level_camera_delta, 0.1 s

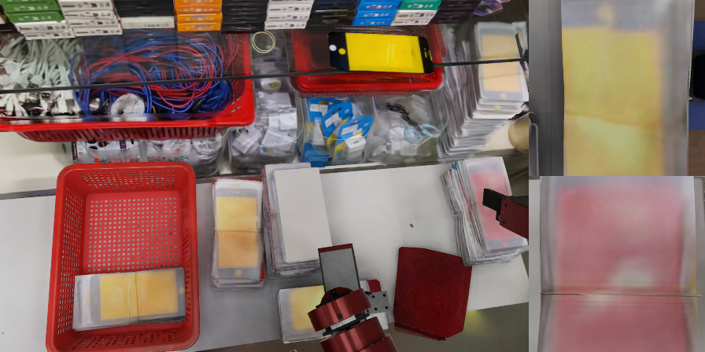R 504 653 196, -6 85 52, 99 0 12, 78. L 214 673 21, 34 94 4, 13 0 -99, 78. Camera 781, 12 94 31, 99 -12 0

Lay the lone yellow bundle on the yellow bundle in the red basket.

R500500500 L500500498500503500500
